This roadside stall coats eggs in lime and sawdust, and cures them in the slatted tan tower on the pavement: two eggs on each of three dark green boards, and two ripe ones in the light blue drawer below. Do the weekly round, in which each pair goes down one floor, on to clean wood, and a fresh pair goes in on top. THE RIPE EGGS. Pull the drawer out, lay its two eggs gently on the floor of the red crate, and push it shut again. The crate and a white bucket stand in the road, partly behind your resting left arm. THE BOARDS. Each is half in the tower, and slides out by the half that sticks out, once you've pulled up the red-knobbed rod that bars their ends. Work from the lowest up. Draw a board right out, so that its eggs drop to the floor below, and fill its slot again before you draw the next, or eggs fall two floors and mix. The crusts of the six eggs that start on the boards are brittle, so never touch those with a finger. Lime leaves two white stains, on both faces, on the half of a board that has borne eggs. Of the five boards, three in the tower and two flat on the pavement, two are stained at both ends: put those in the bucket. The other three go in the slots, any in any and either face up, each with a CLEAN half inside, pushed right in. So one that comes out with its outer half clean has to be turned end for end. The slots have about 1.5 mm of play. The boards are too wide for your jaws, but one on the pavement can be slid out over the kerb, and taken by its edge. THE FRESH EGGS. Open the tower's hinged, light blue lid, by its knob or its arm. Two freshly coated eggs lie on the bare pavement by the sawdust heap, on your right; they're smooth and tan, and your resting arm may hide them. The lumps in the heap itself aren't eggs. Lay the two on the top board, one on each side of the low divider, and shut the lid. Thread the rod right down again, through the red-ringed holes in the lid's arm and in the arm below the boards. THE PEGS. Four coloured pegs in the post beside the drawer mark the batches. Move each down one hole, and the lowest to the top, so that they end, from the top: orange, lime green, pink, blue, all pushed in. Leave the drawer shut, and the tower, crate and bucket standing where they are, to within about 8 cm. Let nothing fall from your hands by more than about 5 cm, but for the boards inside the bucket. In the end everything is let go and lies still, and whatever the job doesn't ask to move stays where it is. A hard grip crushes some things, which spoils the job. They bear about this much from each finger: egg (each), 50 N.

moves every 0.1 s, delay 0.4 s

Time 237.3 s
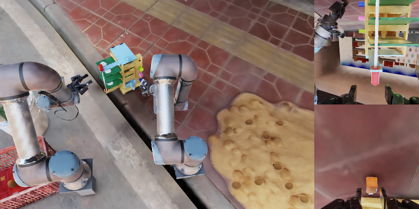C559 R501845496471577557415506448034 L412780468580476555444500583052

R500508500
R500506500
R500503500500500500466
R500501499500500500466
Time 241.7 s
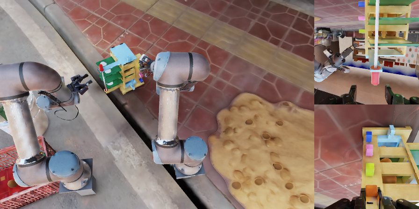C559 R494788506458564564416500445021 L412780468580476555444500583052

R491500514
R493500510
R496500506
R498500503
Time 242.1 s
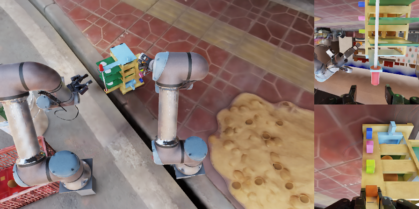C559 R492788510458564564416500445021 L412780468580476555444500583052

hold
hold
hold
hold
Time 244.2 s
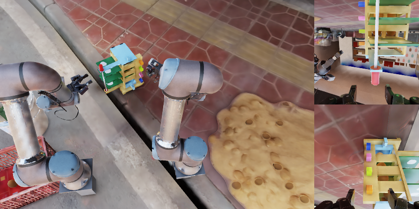C559 R507775486458565564416500445067 L412780468580476555444500583052

hold
hold
hold
hold
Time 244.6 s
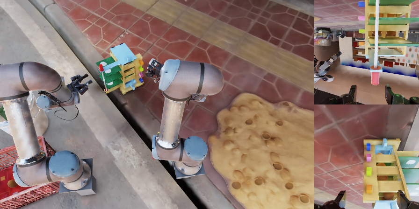C559 R508775485458565564416500445087 L412780468580476555444500583052

hold
hold
hold
hold
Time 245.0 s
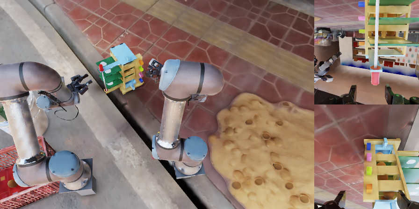C559 R508774485458564565416501445087 L412780468580476555444500583052

hold
hold
hold
hold
hold
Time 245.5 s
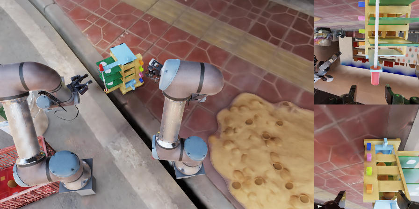C559 R508775485458564565416500445087 L412780468580476555444500583052

hold
hold
hold
hold
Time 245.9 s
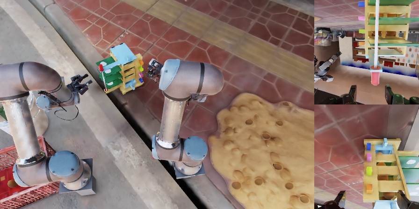C559 R508775485458564564416500445087 L412780468580476555444500583052

hold
hold
hold
hold
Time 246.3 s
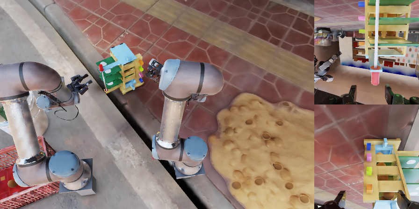C559 R508775485458564564416500445087 L412780468580476555444500583052

done
